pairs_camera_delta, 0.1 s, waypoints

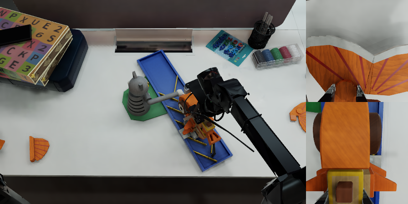R 164 39 871, -12 25 96, 89 -40 21, 31. L -590 164 919, -19 44 88, 17 -87 47, 22. Camera 938, -2 -47 -88

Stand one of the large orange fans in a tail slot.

R: position x=-1 y=+3 z=-1 rotation rx=-0.3 ry=+0.0 rz=+0.0 grip=+14 | L: position x=+0 y=+1 z=+1 rotation rx=+0.2 ry=+0.1 rz=-0.2 grip=-22
